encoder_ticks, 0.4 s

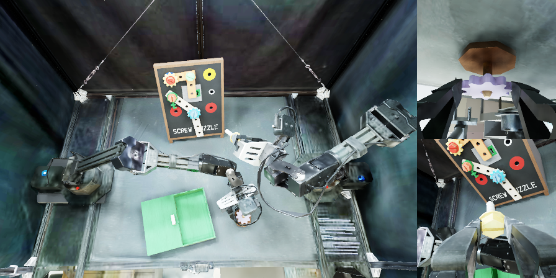R joints 30 -12 8 -62 91 129, 12 -110 365, 75 46 -47, 11 -80 -60, 23. L joints -2 52 -37 -43 60 77, -152 -153 38, -61 -28 -74, 44 -90 -2, 51. Camera -286 -20 962, 44 -1 -90, -1 -100 0
2389,1909,2138,1342,3089,3521,23,2026,2642,1628,1563,2734,2924,51

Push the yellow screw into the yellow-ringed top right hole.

2389,1909,2138,1342,3089,3521,0,2005,2664,1560,1658,2760,2846,11
